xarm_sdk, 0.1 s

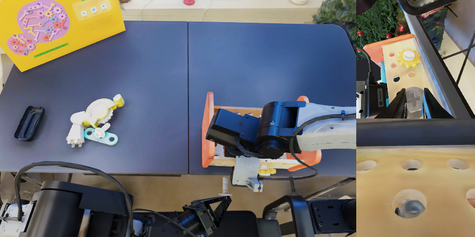R 175 -121 73, 38 -4 -92, 8 100 -1, 32. L 39 -71 36, 49 -87 -11, 22 25 -94, 20. Camera -71 52 670, 48 -3 -88, -4 -100 1
right.set_servo_cartesian([175.4, -121.0, 72.6, -179.6, 22.6, 175.6])
right.set_gripper_position(274)
left.set_servo_cartesian([38.9, -71.4, 36.5, -96.9, 18.2, -152.9])
left.set_gripper_position(172)

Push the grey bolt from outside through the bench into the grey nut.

right.set_servo_cartesian([175.3, -121.1, 72.4, -179.6, 22.6, 175.6])
right.set_gripper_position(183)
left.set_servo_cartesian([51.6, -97.5, 30.4, -95.1, 17.6, -152.4])
left.set_gripper_position(0)
